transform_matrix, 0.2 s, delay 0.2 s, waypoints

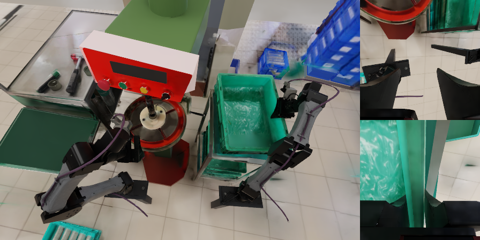R 374 -459 227, 44 19 -88, 6 -98 -18, 19. L 97 221 296, 54 -28 -80, -8 -96 28, 69. Camera -126 21 976, 51 2 -86, 6 -100 1
right matrix: 0.895 0.063 0.442 0.374 -0.026 -0.981 0.192 -0.459 0.446 -0.183 -0.876 0.227; gripper: 0.019
left matrix: 0.840 -0.079 0.537 0.097 0.089 -0.956 -0.280 0.221 0.535 0.283 -0.796 0.296; gripper: 0.069

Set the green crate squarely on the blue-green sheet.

right matrix: 0.896 0.077 0.437 0.373 -0.042 -0.966 0.257 -0.449 0.442 -0.248 -0.862 0.224; gripper: 0.000
left matrix: 0.839 -0.086 0.537 0.098 0.082 -0.956 -0.282 0.221 0.537 0.281 -0.795 0.296; gripper: 0.070
